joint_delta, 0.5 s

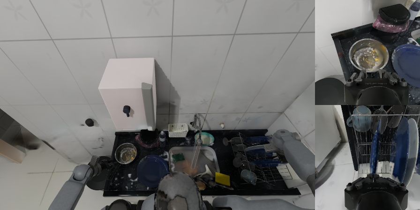R joints -66 -40 2 97 12 -2 -62, 294 -700 329, -2 -44 -90, 100 -7 2, 4. L joints 155 -27 -97 -118 -64 34 25, 353 404 176, 53 -33 -78, -42 -90 9, 35. Camera -67 41 1305, 65 3 -76, 1 -100 -3

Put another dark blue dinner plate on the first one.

R582408522522559546414496 L500500500500500500500501
